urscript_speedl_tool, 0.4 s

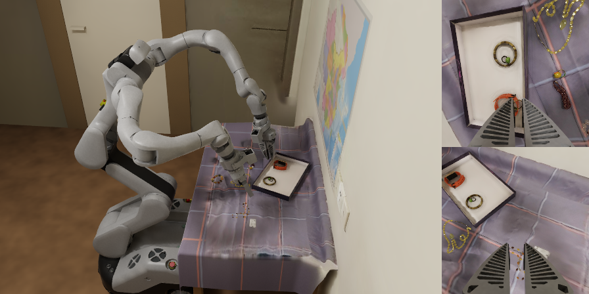R 123 1138 1319, 39 91 12, 31 0 -95, 29. L 249 1180 1633, 25 97 -4, -84 24 49, 15. Camera 1255, 0 56 83, 100 0 0

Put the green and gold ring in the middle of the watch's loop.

speedl(in_tool([0.000, 0.000, 0.000, 0.00, 0.00, 0.00]), a=5) # right
rq_move(192) # right
speedl(in_tool([-0.060, -0.069, 0.030, 0.23, -0.04, 0.34]), a=5) # left
rq_move(234) # left
